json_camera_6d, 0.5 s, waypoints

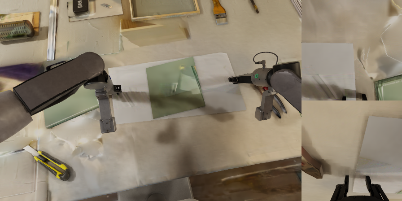R 340 -89 764, -8 -13 99, -98 17 -6, 34. L -150 -27 747, -1 16 99, -99 16 -4, 34. Camera 700, -1 -37 -93
{"right": {"position": [0.340, -0.089, 0.764], "rotation": [0.165, 0.975, 0.147, -0.983, 0.175, -0.056], "gripper": 0.034}, "left": {"position": [-0.150, -0.027, 0.747], "rotation": [0.163, 0.974, -0.158, -0.986, 0.159, -0.039], "gripper": 0.034}}

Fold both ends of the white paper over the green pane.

{"right": {"position": [0.341, -0.089, 0.769], "rotation": [0.161, 0.976, 0.150, -0.984, 0.171, -0.056], "gripper": 0.033}, "left": {"position": [-0.151, -0.024, 0.753], "rotation": [0.167, 0.973, -0.161, -0.986, 0.162, -0.042], "gripper": 0.033}}
